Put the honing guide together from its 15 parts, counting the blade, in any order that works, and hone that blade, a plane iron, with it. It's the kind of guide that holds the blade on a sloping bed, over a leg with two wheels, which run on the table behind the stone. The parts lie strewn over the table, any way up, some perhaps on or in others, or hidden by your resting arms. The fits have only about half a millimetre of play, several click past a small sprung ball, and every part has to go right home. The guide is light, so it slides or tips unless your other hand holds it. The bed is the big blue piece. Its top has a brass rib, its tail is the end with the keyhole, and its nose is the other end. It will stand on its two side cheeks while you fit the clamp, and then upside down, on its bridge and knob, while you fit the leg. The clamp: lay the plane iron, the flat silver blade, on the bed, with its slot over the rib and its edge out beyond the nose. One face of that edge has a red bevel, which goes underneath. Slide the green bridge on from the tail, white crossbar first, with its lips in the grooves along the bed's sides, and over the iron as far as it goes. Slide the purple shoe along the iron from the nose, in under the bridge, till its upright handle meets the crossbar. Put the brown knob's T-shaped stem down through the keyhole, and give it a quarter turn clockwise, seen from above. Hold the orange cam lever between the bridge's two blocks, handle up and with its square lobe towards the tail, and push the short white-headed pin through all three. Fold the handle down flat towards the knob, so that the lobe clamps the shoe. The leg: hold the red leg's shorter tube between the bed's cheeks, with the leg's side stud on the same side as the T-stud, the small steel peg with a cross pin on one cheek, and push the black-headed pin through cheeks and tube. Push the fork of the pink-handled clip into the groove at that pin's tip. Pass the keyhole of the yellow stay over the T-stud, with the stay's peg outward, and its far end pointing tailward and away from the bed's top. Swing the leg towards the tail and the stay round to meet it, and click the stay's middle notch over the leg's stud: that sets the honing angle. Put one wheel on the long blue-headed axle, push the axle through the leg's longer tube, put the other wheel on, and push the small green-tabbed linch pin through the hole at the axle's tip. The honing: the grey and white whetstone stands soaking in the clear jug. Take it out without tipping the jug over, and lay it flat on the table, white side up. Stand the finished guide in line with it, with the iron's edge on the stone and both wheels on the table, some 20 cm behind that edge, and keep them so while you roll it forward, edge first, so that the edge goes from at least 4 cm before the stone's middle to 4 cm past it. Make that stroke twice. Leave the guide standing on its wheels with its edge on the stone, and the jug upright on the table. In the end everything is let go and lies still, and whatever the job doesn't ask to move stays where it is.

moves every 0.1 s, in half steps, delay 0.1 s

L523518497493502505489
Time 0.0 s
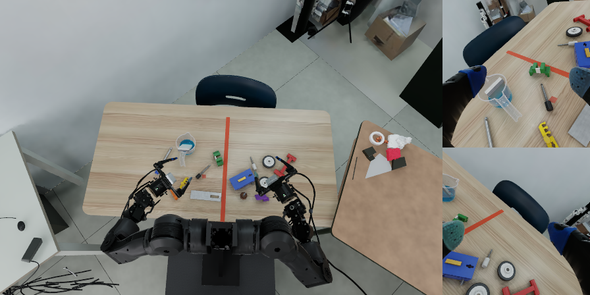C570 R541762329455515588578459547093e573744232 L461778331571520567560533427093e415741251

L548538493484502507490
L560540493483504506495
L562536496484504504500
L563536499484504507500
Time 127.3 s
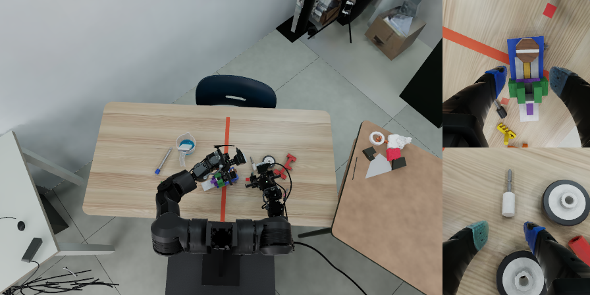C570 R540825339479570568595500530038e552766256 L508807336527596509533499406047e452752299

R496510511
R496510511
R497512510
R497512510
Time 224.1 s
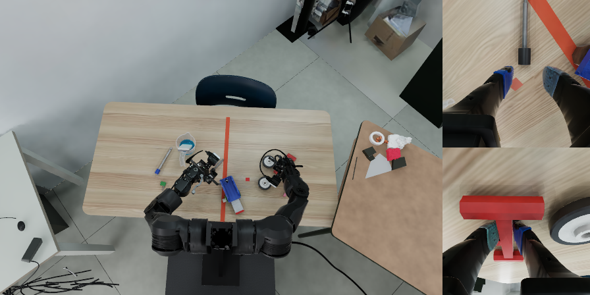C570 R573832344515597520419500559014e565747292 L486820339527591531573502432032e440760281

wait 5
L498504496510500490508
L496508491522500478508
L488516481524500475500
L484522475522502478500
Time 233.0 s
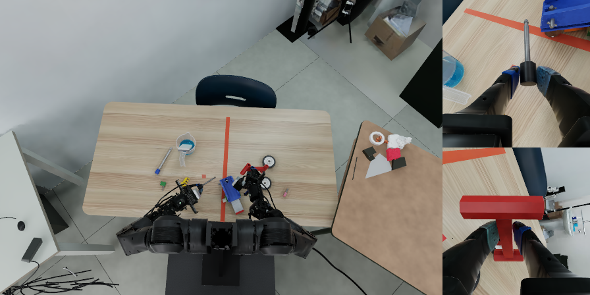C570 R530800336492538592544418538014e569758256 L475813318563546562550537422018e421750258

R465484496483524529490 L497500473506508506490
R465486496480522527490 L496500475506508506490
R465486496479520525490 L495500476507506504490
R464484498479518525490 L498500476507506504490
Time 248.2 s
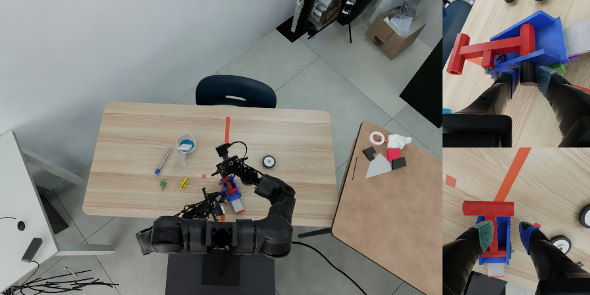C570 R507801339496596529589490544028e554752295 L502818311567542561532559426018e434761258

R530484552536484490500
R528480551536484490500
R527478545534484489500
R526474543532482488500
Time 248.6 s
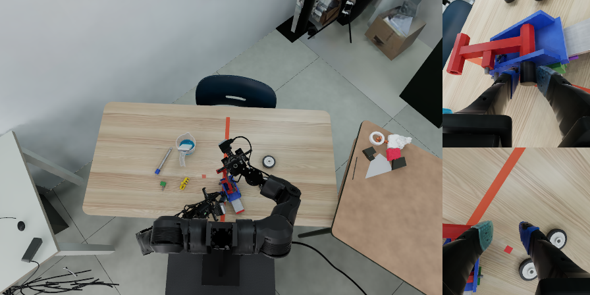C570 R512797350497585552583473549028e559750294 L502818311567542561532559426018e434761258

R524474539532480488500e521502484
R521472535532480488500e520504481
R518476529528480491500
R517478523526478487500
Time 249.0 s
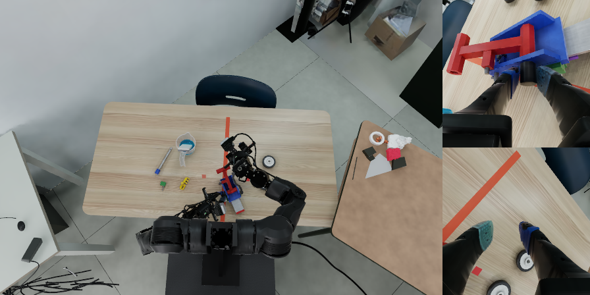C570 R516791359494570571573455551028e563750292 L502818311567542561532559426018e434761258

R518476522528476484500
R511478518526474483500
R512476516525474484500
R507478511523474483500e517500482
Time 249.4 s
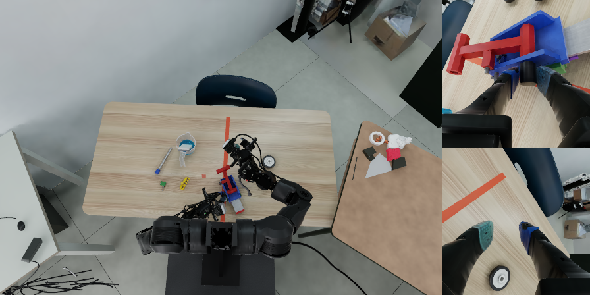C570 R518786363486556582559438552028e568748290 L502818311567542561532559426018e434761258

R509482508521474480500e515502481
R504490500517474482500
R506492497517472482500
R504498493515470478500
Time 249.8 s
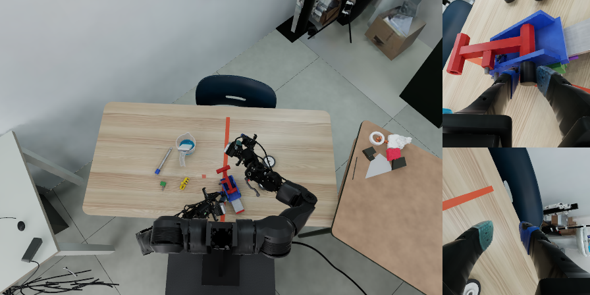C570 R519781365476544586540424551028e571746287 L502818311567542561532559426018e434761258

R506502490513470477500
R505504487511470476500e515498481
R509510484510472475500e515500478
R509520480504472477500
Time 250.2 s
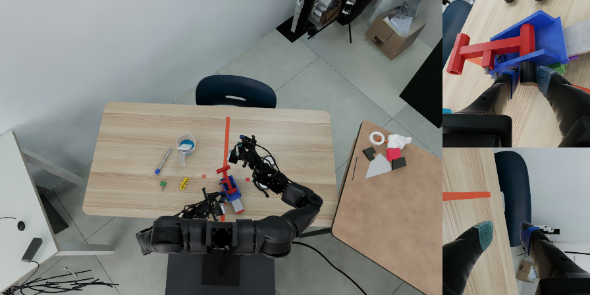C570 R518780363463540584516414549028e575744285 L502818311567542561532559426018e434761258

R511526476503472474500
R516532472500472472500
R519532472500472472500
R524538470498472471500e512498479
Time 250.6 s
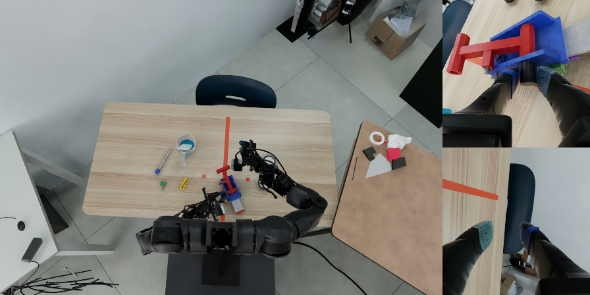C570 R519785357452545575491412547028e578742283 L502818311567542561532559426018e434761258

R528542468494472471500e510502478
R534546464490476473500
R538548462488478472500
R543554458486478469500
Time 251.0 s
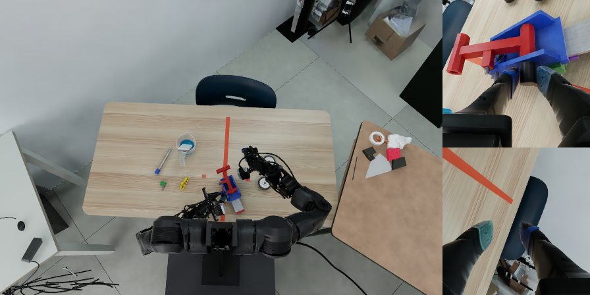C570 R523792350447557563465418546028e581741280 L502818311567542561532559426018e434761258

R546552460486478469500
R532530477490488481500e504506486
R535528479489490482500e503508483
R541536468486488480500
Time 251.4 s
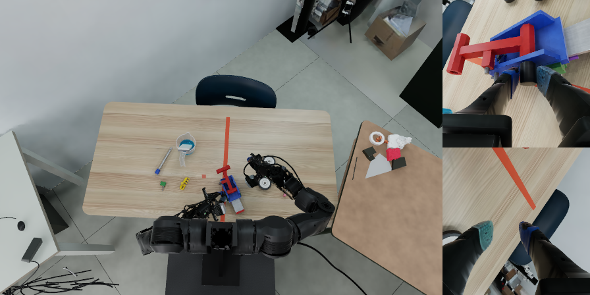C570 R530800344451571551445430545028e582739278 L502818311567542561532559426018e434761258

R537536468488490481500
R543534469486492480500
R549536463483488477500
R546530471486492480500
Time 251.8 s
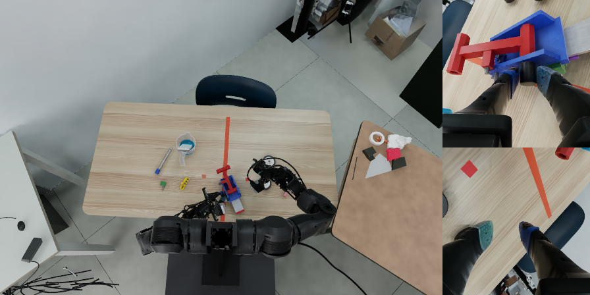C570 R537807337456581539433441546028e583738277 L502818311567542561532559426018e434761258

R549528471486494480500e503504488
R557530466483492477500e503504488
R551528467483496481500
R552526465481496480500
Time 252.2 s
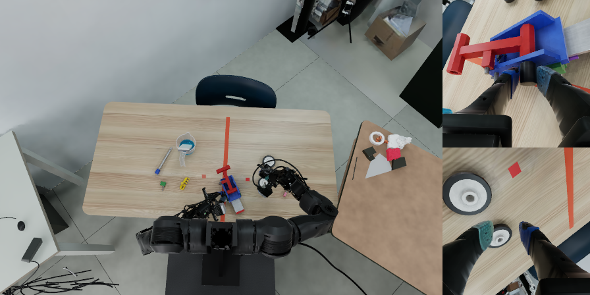C570 R546812331466590528423456547028e584737276 L502818311567542561532559426018e434761258

R558526459481496477500
R556520467484496479500
R558518467481498480500
R558516467481500480500e501504491
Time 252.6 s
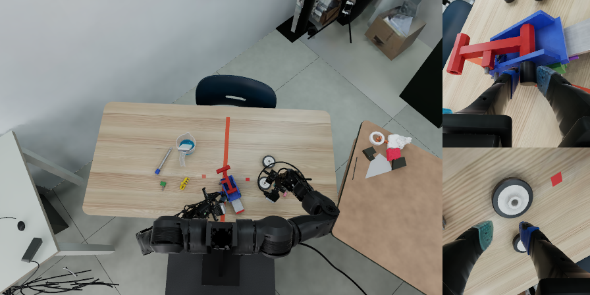C570 R556817323477596515417473548028e585736275 L502818311567542561532559426018e434761258

R556514470484500479500e501506491
R532510481491502488500
R527508481492500491500
R528506479490500490500
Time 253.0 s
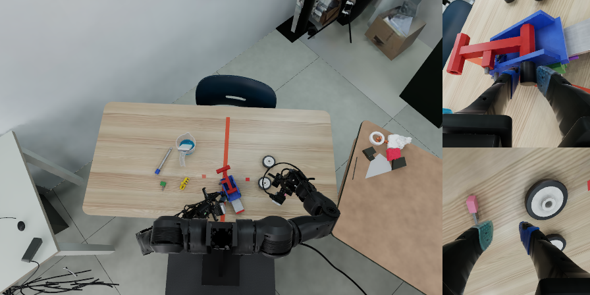C570 R564819319487599506414486549028e585736274 L502818311567542561532559426018e434761258

R533506480490502490500
R526504487493502492500
R524504491493502492500
R519504490495500493500
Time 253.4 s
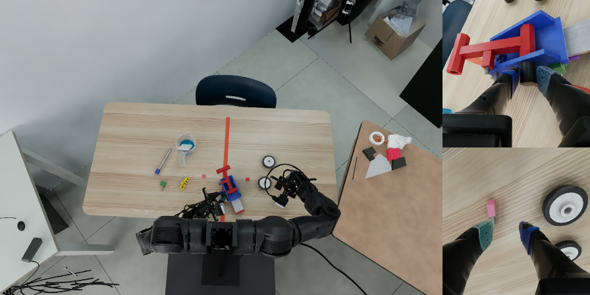C570 R569820315492600500414494550028e585736274 L502818311567542561532559426018e434761258

R518502492495500493500
R517502491494500494500
R518502492497502494500
R515502495
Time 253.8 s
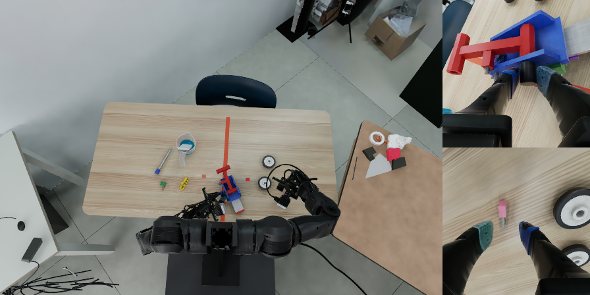C570 R571820313496600496413498550028e585735274 L502818311567542561532559426018e434761258

R509502496
R505502499
R504502498
R504502498
R504502498
R504502498
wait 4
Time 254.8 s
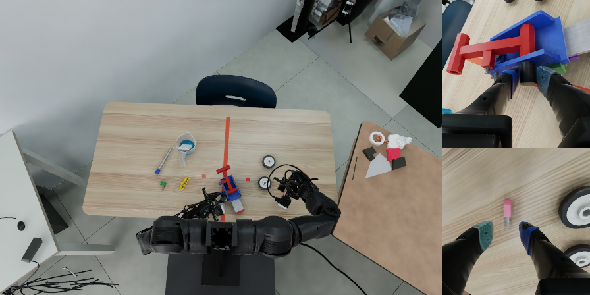C570 R573820313497600496414500551028e585735274 L502818311567542561532559426018e434761258

R498506499
R498512499498498499500
R498514496
R492516498
R492516498
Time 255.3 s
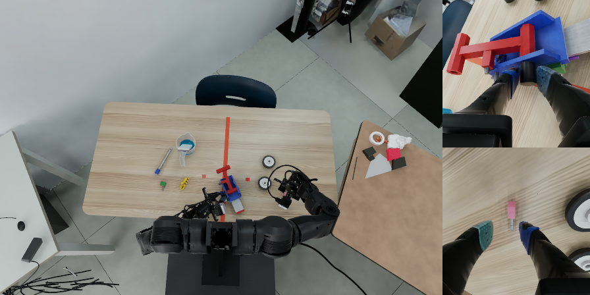C570 R574822312499600495414502551028e585736275 L502818311567542561532559426018e434761258

R490516497
R490516497
R492516498
R494510499
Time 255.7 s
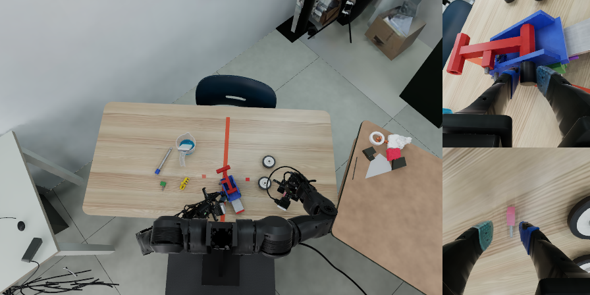C570 R573825311499600495414502551028e584738275 L502818311567542561532559426018e434761258

R493510500
R493514500
R493516500
R492516498
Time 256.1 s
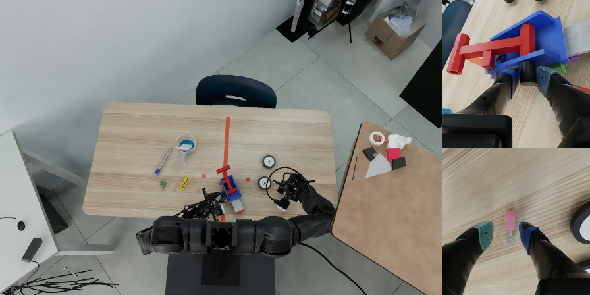C570 R573827311499600495414502551028e583739275 L502818311567542561532559426018e434761258

R494516499
R494518499
R493518500
R493516500
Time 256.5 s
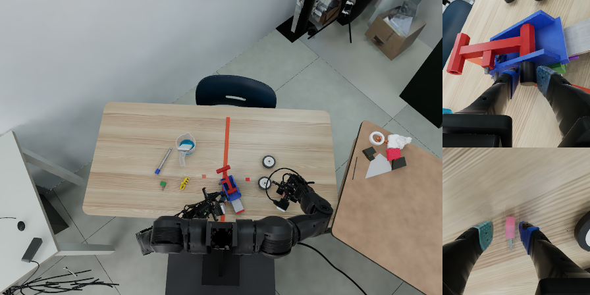C570 R573831311499600495414502551028e582741276 L502818311567542561532559426018e434761258

R493510500
R496504500
R495502501
R495502501
